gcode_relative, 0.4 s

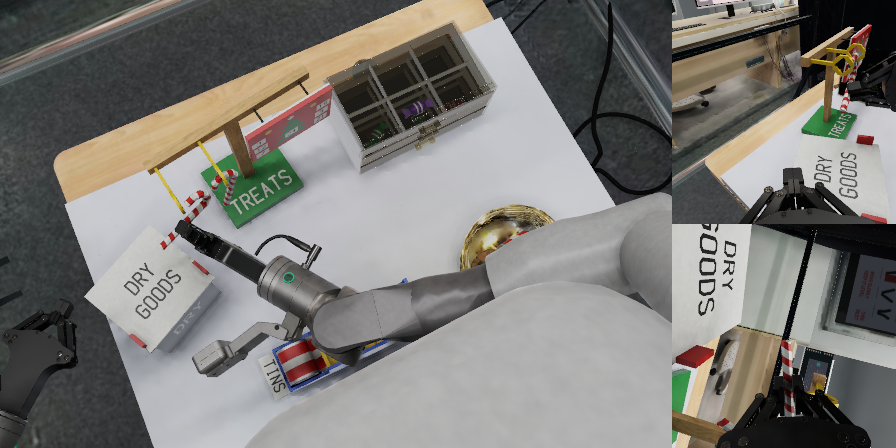R 408 107 185, 82 51 -25, 10 30 95, 8. L 383 281 186, 69 -70 -20, -71 -70 -1, 0. Camera 123 31 1012, 24 -12 -96, -44 -90 0

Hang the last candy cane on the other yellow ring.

T1 G91 G1 X6.8 Y1.1 Z0.1 A0.0 B0.5 C-0.4 S0.0
